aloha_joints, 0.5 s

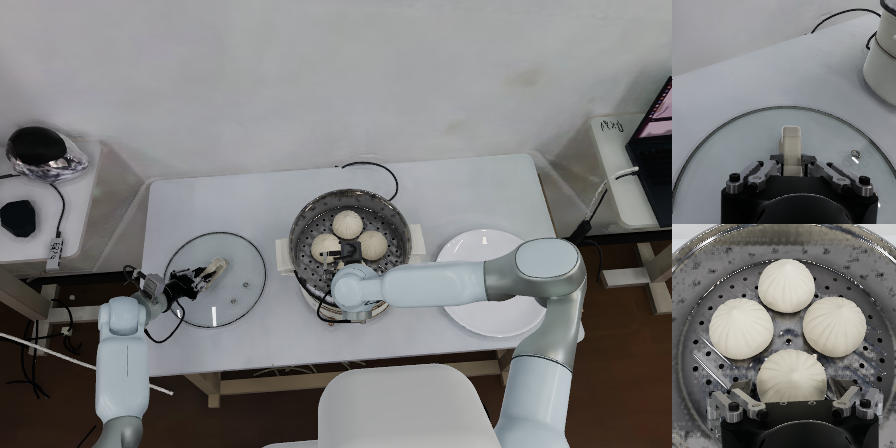R joints 26 65 -82 102 142 4 67, 520 -34 161, 50 -2 -87, -3 -100 0, 89. L joints 45 -51 -22 -61 -10 13 53, 600 341 51, 60 -51 -61, -65 -76 0, 21. Camera 0 18 1390, 47 -2 -88, -8 -100 -2
[0.786, -0.899, -0.389, -1.073, -0.169, 0.228, 0.921, 0.23, 0.459, 1.143, -1.427, 1.779, 2.475, 0.068, 1.175, 0.99]

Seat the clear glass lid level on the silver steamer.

[0.809, -0.856, -0.424, -1.197, -0.191, 0.336, 0.938, 0.00, 0.459, 1.143, -1.427, 1.779, 2.475, 0.068, 1.175, 1.00]
